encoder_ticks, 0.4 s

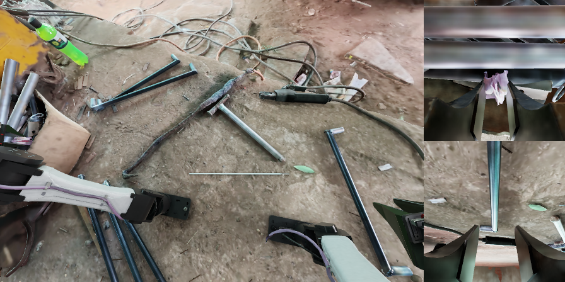R joints -73 71 53 -73 -12 87, 117 -380 118, 19 8 -98, -34 94 1, 46. L joints 77 133 135 -66 -4 -26, 121 736 145, 4 44 -90, 97 21 14, 25. Camera 94 6 551, 28 16 -95, 17 -98 -11
1216,2854,2647,1216,1917,3036,46,2926,3557,3583,1295,2005,1753,25

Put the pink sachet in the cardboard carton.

1216,2854,2647,1216,1917,3036,46,2931,3564,3599,1282,1988,1747,0
